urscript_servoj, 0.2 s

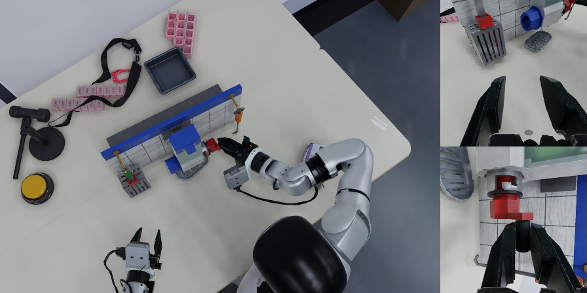R joints -52 -59 74 -37 1 58 -20, 338 -82 108, 90 32 -29, 32 -4 95, 13. L joints -35 106 -77 -20 -75 -31 -17, 259 188 109, 66 -62 -41, -68 -73 1, 39. Camera 80 115 1139, 23 -17 -96, -59 -81 0
servoj([-0.9005, -1.0246, 1.2865, -0.6484, 0.0234, 1.0081, -0.3516]) # right
rq_move(214) # right
servoj([-0.6066, 1.8484, -1.3525, -0.3456, -1.3072, -0.5408, -0.2974]) # left
rq_move(135) # left

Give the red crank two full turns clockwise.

servoj([-0.9367, -1.0280, 1.2667, -0.6005, 0.0273, 0.9752, -0.3347]) # right
rq_move(255) # right
rq_move(130) # left
